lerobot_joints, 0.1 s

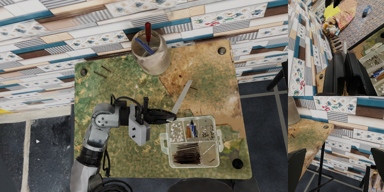R joints -8 -21 -58 -34 7 53 79, 243 -274 192, 87 40 -28, 40 -92 -6, 82. L joints -54 76 -26 -5 -49 -18 -74, 247 77 267, -3 -94 -35, -76 25 -60, 2. Camera 147 -5 870, 25 24 -94, -2 -97 -25
{"right_j1.pos": -8.5, "right_j2.pos": -21.3, "right_j3.pos": -57.5, "right_j4.pos": -33.8, "right_j5.pos": 6.7, "right_j6.pos": 52.9, "right_j7.pos": 78.8, "right_grip.pos": 100, "left_j1.pos": -53.6, "left_j2.pos": 76.1, "left_j3.pos": -25.6, "left_j4.pos": -4.6, "left_j5.pos": -49.1, "left_j6.pos": -17.9, "left_j7.pos": -73.8, "left_grip.pos": 3}

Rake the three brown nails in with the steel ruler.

{"right_j1.pos": -8.5, "right_j2.pos": -21.3, "right_j3.pos": -57.5, "right_j4.pos": -33.8, "right_j5.pos": 6.7, "right_j6.pos": 52.9, "right_j7.pos": 78.8, "right_grip.pos": 100, "left_j1.pos": -52.9, "left_j2.pos": 72.6, "left_j3.pos": -25.2, "left_j4.pos": 2.4, "left_j5.pos": -50.3, "left_j6.pos": -24.6, "left_j7.pos": -81.5, "left_grip.pos": 0}
